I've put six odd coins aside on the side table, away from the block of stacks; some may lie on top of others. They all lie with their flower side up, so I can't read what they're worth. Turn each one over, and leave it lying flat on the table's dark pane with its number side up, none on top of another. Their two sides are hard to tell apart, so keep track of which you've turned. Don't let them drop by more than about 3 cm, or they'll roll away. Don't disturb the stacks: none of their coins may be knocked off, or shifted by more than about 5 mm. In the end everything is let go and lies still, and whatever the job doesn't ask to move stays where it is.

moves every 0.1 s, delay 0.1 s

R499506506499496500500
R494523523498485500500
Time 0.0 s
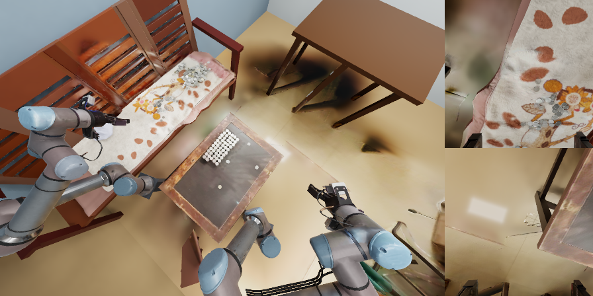C576 R617663240517588544407500536088 L363663332515588546406499533088

R482549546496469500500
R463580571494452499500
R465572562495457499500
R441594573494446499500
R451572553495459499500
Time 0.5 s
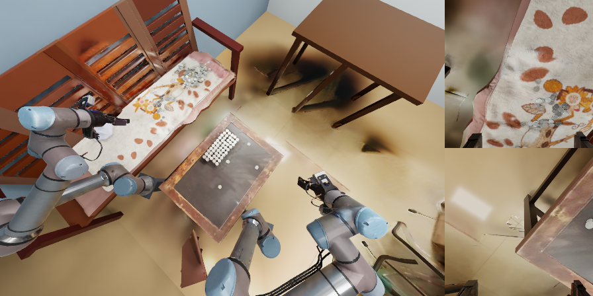C576 R612678253504590544400501505088 L363663332515588546406499533088

R425593558495449499500
R439572542496461499500
R415591543496451499500
R432570530497463500500
R414582526497456500500
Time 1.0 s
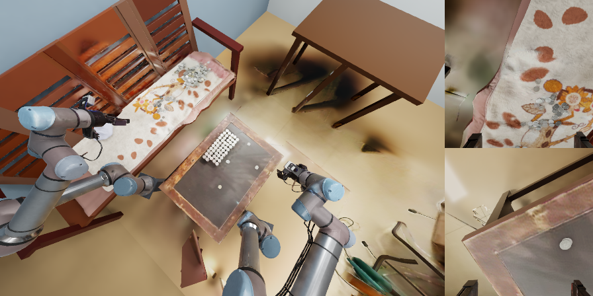C576 R592703269485592536409501459088 L363663332515588546406499533088

R410583518498456500500
R418573511498461500500
R439554505499472500500
R461533502499482500500
R479518500500491500500
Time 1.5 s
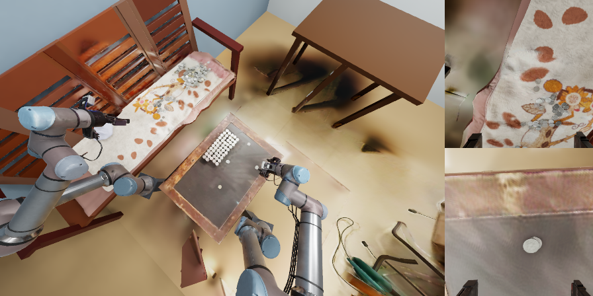C576 R569724274472593525432500426088 L363663332515588546406499533088

R489509500500495500500
R495504500
R498502500
hold
hold
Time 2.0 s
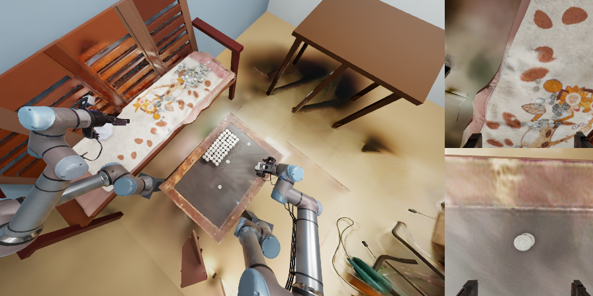C576 R565728274471593523437500422088 L363663332515588546406499533088

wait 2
R501503498501500503500
R502512495504499510500
R503521491509498519500
R505525490516498527500
R509523491523500532500
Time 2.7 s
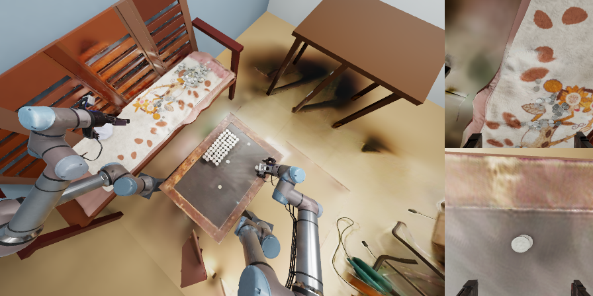C576 R565731273461588527439497421088 L363663332515588546406499533088

R512516495527502531500
R512508498525504525500
R510503500519504516500
R507500500512503509500
R504500500507502505500
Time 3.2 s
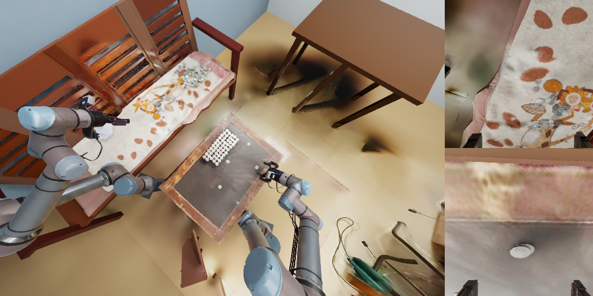C576 R568735272441567546438499422088 L363663332515588546406499533088

R503500500503501502500
hold
hold
hold
hold
